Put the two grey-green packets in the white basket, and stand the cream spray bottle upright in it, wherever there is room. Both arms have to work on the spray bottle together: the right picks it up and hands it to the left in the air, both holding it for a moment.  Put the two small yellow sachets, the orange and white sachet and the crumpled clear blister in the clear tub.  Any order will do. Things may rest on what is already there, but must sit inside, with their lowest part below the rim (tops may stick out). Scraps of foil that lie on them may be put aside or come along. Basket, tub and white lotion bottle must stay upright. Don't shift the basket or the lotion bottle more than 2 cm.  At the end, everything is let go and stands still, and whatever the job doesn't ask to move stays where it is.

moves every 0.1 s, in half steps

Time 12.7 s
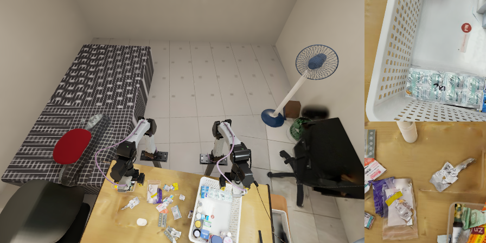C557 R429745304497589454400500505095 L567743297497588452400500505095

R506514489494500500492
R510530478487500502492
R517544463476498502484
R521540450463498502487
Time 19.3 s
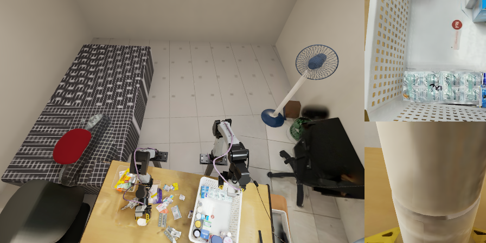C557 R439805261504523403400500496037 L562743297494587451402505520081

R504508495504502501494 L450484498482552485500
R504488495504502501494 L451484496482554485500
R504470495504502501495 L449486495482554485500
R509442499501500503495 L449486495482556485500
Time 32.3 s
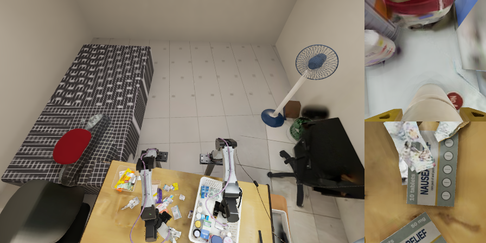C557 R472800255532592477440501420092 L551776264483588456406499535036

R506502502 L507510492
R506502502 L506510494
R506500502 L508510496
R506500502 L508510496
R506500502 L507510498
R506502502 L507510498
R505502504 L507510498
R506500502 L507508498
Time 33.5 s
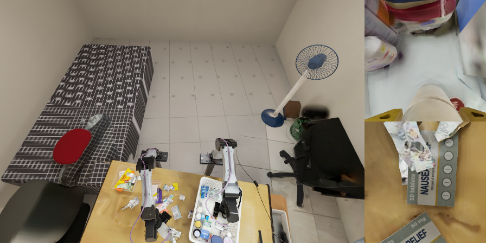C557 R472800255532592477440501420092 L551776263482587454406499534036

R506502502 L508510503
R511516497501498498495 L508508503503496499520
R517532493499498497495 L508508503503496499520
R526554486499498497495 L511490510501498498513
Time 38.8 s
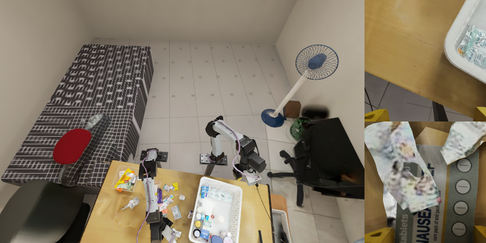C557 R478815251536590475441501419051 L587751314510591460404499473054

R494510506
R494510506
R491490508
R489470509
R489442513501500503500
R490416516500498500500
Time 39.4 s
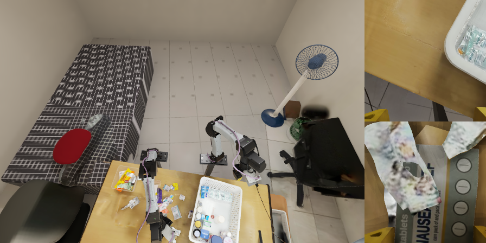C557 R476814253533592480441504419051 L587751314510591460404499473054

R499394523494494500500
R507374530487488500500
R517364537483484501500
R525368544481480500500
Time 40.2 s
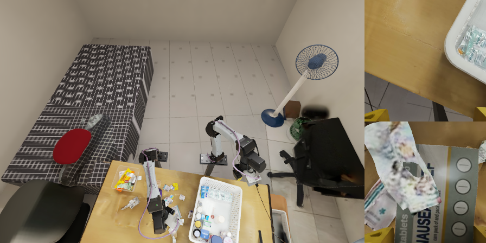C557 R482789265533592480453497412051 L587751314510591460404499473054

R523404565489478503500
R523402565487478502500
R524400565487478502500
R525398563485478501500
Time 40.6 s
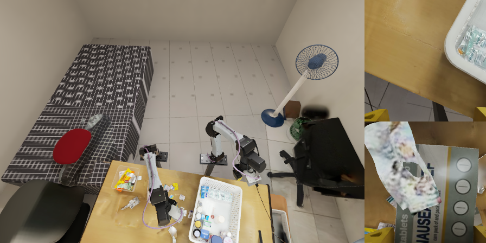C557 R486779274532593482462495408051 L587751314510591460404499473054

R524394561485478501500
R523390558483478501500
R522390560483478501500
R521394564485478501500
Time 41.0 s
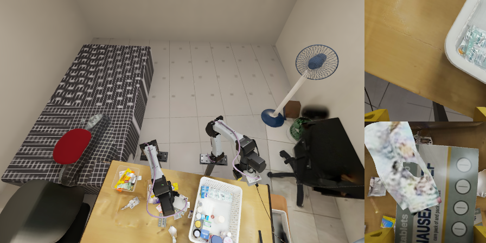C557 R490769281532593481471491405051 L587751314510591460404499473054

R524396565485478499500
R527398564485480499500
R537406559486482497500
R545410553484484497500
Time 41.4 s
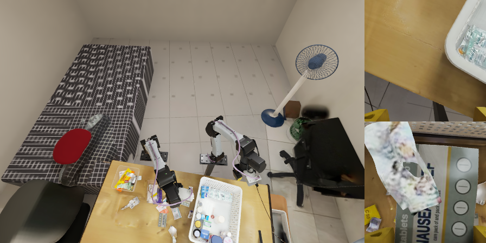C557 R496757288533593481482486403051 L587751314511591460404499473054

R559424537484488492500
R568440523486492491500
R577464503489500488500
R582482488491504489500
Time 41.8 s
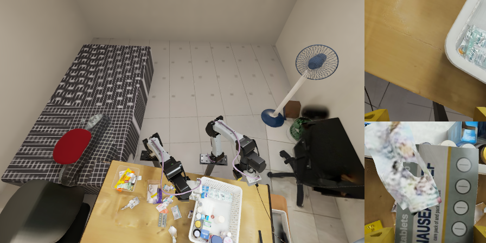C557 R507748293537590477489479403051 L587751314511591460404499473054

R584490477490506486500
R589482469487508483500
R592474465484508480500
R594470464482508477500
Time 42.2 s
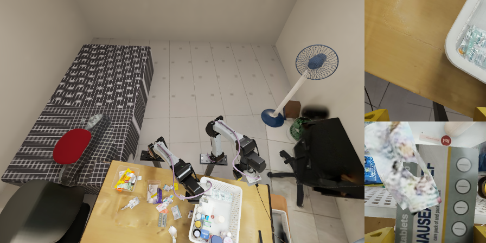C557 R522750290539589475488478403051 L587751314511591460404499473054

R593478468484508478500
R593484468486508478500
R588500471489512482500
R583512473493514483500
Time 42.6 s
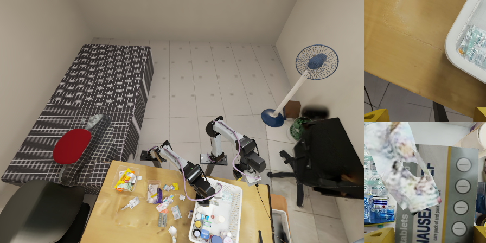C557 R536754288542586472484477404051 L587751314511591460404499473054

R568530479498516487500
R559538482500518487500
R545548486502520488500
R537558489505520491500
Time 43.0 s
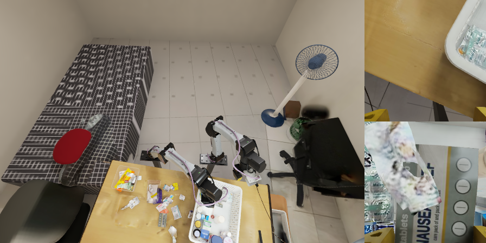C557 R543766288538588473477481404051 L587751314511591460404499473054

R535560491507518492500
R535552489505516491500
R532554492508508494500
R527556496511502497500
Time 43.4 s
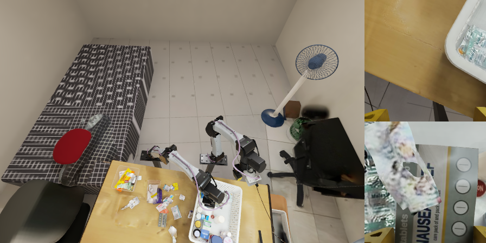C557 R545777288534591477472487405051 L587751314511591460404499473054

R522546499511498497500
R513520504513482498500
R504496508515468499500
R504490508512464496500
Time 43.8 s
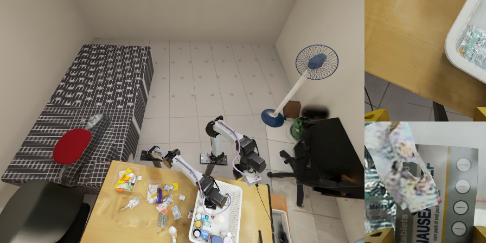C557 R548784288532594486479492403051 L587751314511591460404499473054

R501498511511468497500
R496510511511476499500
R502506507508482496500
R504504506504488495500
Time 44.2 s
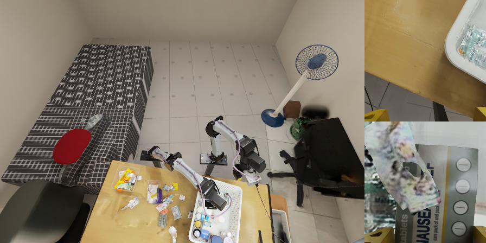C557 R547787290531595493489497401051 L587751314511591460404499473054

R506498502503492492500
R509502499501496492500
R511506497501496492500
R509502497501496492500
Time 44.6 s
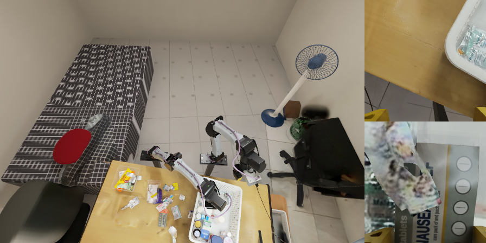C557 R547789290530595495491497400051 L587751314511591460404499473054

R509492497499498491500
R509490497499498491500
R509490497499498491500
R508488496499498491500
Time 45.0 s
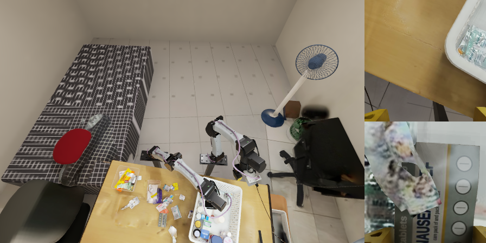C557 R547790290530595495491498400051 L587751314511591460404499473054

R508488496499498491500
R508488496499498491500
R508488496499498491500
R508488496499498491500
R507486498499498491500
R505486497498498493500
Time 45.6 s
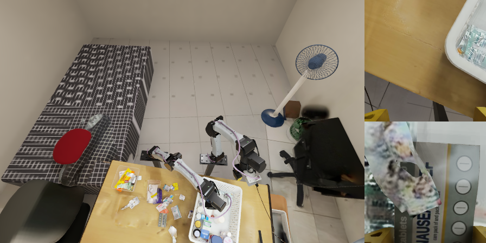C557 R548790290532595495491498400051 L587751314511591460404499473054

R504486499
R504486499
R504486499
R503486499497498495514
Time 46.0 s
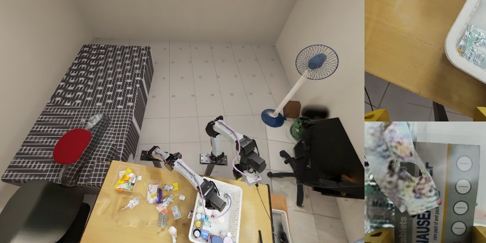C557 R548790290533594495491498400054 L587751314511591460404499473054

R503484499497498495510
R504466501500506494505
R501448503501512490500
R499420502499520485500
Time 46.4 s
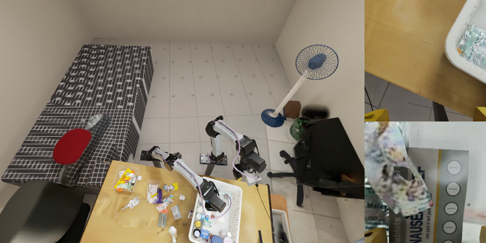C557 R548789289534594494488498401062 L587751314511591460404499473054

R497400503498524480500
R492376504492524478500
R486358504489522477500
R478356501482516479500
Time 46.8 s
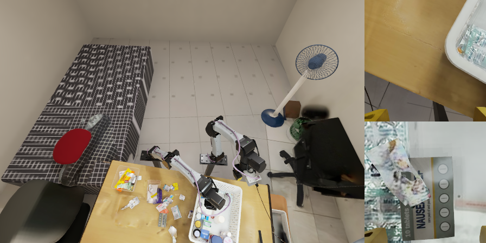C557 R548780289539592490480498402062 L587751314511591460404499473054

R470364501479512482500
R459374497474506489500
R451384494470502494500
R439396492468498500500
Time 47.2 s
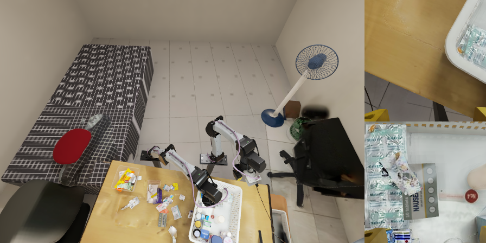C557 R545762289546586480477489403062 L587751314511591460404499473054

R433400492465494503500
R420408499468494508500
R411420502473496512500
R403444507482500517500
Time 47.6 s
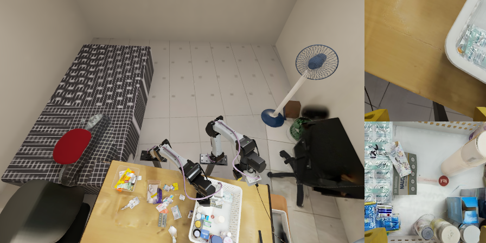C557 R536751289546584471481477404062 L587751314511591460404499473054

R397462512489502521500
R394484515496506524500
R394492519502510524500
R395504517505514523500
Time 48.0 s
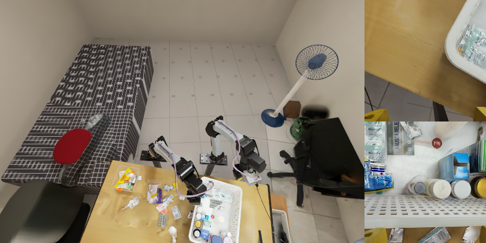C557 R521750290535589470481475405062 L587751314511591460404499473054

R397506516506518519500
R401516511506526515500
R406518502504532512500
R417524491501540504500
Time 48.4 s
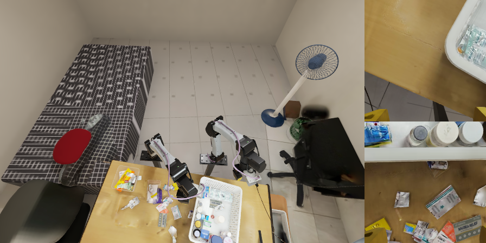C557 R508756293524594474475480405062 L587751314511591460404499473054

R427526478496546499500
R437530468492552491500
R448526461489556488500
R455524458486558485500
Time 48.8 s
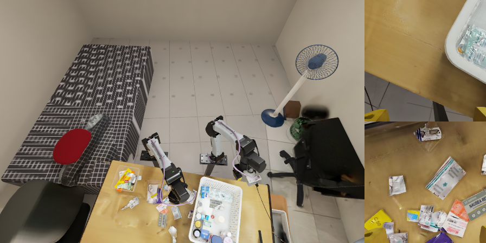C557 R496766291516595474455484412062 L587751314511591460404499473054

R459522452484560484500
R459522452484560484500
R460520451484560484500
R460520451484560484500
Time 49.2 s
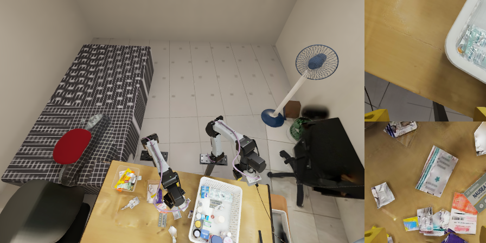C557 R489777287512595470430487430062 L587751314511591460404499473054

R459520452484562484500
R457520452485562487500
R457520452485562487500
R455522451485562487500
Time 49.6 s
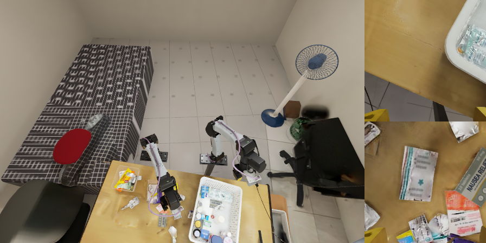C557 R483785283508594466412490453062 L587751314511591460404499473054

R455532453487562487500
R453538452489562488500
R455540451491558490500
R465530459492546493500
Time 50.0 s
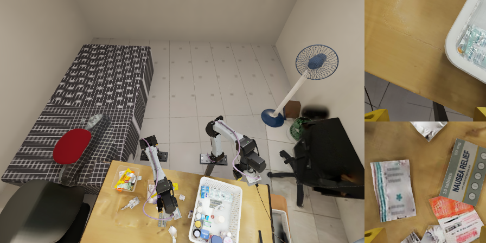C557 R477792278504593463403495478062 L587751314511591460404499473054

R470526465491540495500
R473520468491534497500
R472520470492532497500
R472522471494530498500
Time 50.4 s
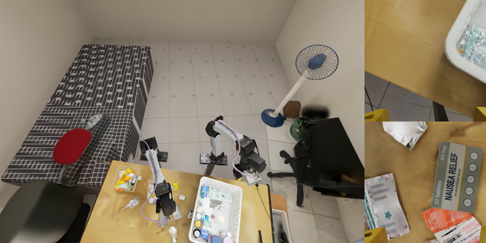C557 R475796275502592462400498492062 L587751314511591460404499473054

R475518475496526501500
R479510480496520501500
R481506481495518503500
R480506483495516503500
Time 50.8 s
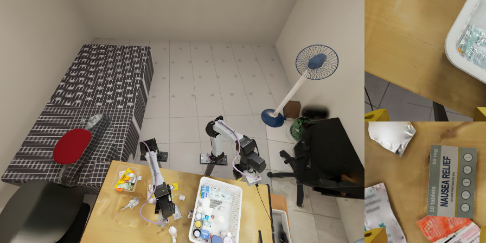C557 R473798274500592461400500499062 L587751314511591460404499473054

R479512482495518503500
R476516483497518503500
R478512484497516503500
R482506485497514503500
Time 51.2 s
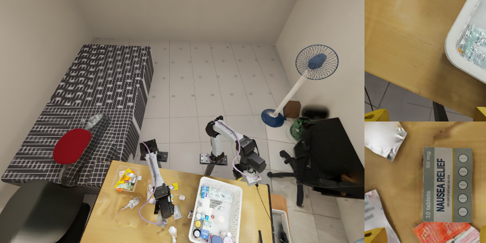C557 R472800273499592462400501504062 L587751314511591460404499473054

R483500488496510505500
R485500489496508505500
R485500489496508505500
R485500489496508505500
R484500490496508505500
R486500491498506506500
R486500491498506506500
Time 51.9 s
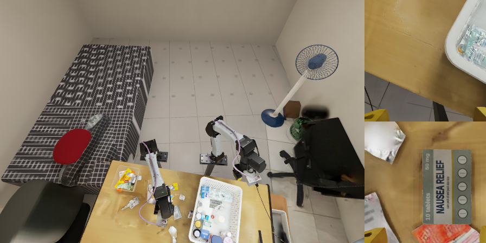C557 R472800273499592461400502506062 L587751314511591460404499473054

R486500491498506506500
R486500491498506506500
R486500491498506506500
R486498491496506505500
R490494492497504503500
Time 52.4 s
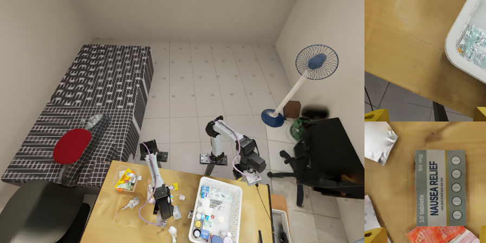C557 R471801273497592461400500507062 L587751314511591460404499473054

R496492492
R500494494
R500494494
R500494494
R500494494
R500494494
R500494494
R500494494
R502494494
R502494494
R502494494
R501496496
R501496496
R501496496
R501496496
R501496496
R501496496
R503496497
R503496497
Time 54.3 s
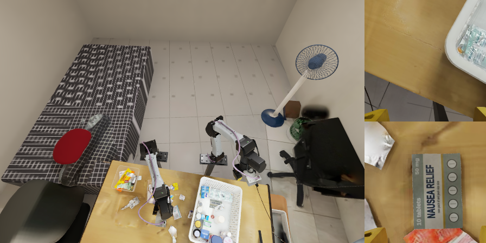C557 R470801272496592461400499508062 L587751314511591460404499473055

hold
hold
hold
R499514491498500499510
R494530485498500499510
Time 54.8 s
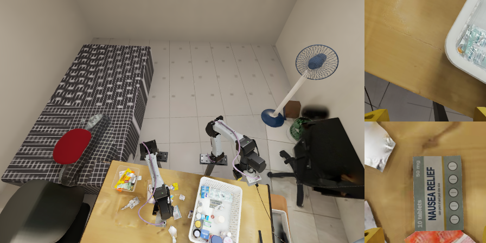C557 R470801271496591460400499508069 L587751314511591460404499473055

R492544480500500500506
R489550482
R490548486
R494536492
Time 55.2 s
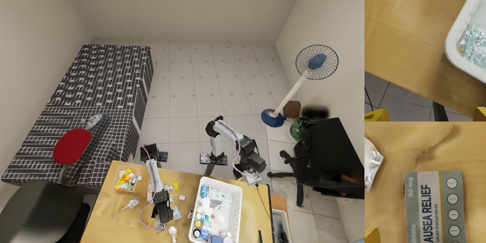C557 R469807267495591460401499510071 L587751314511591460404499473055

R497532497
R499530502
R498534506
R497534509504494501500
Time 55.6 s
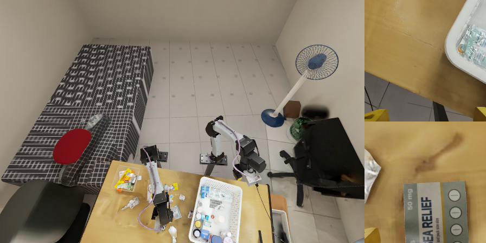C557 R469809265495591458401500510071 L587751314511591460404499473055

R498532512504494501500
R498532512504496499500
R499532510
R500528513504496499500
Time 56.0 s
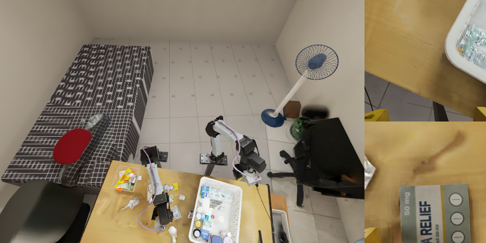C557 R468812265495591458401500510071 L587751314511591460404499473055

R499522515504496499500
R499518515504496499500
R499516515504496499500
R499516515504496499500
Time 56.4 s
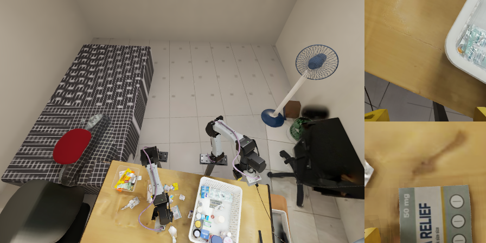C557 R468813265496590457401500510071 L587751314511591460404499473055

R499516516506496500500
R499516516506496500500
R499516516506496500500
R499516516506496500500
R499516516506496500500
R499516516506496500500
R499514515506496500500
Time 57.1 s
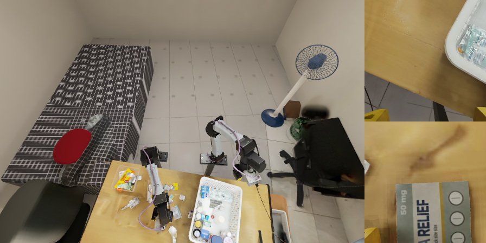C557 R468814266495591459400499509071 L587751314511591460404499473055

R501510509
R503504505
R503504505
R503504505
R503504505
R503504505
R503504505
R503504505
R501504504
